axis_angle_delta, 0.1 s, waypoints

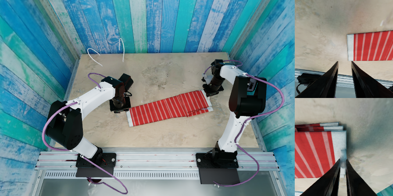R 375 -331 34, -1 0 -100, 23 -97 0, 11. L 242 178 94, -1 1 -100, 20 -98 -1, 30. Camera -108 22 852, 49 2 -87, 1 -100 -2

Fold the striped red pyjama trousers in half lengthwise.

right position: 0.0 1.0 4.0; rotation: -0.02 -0.45 0.89 0.2; gripper: 0.0
left position: 0.0 0.0 0.0; rotation: -0.65 0.41 -0.64 0.5; gripper: 3.0
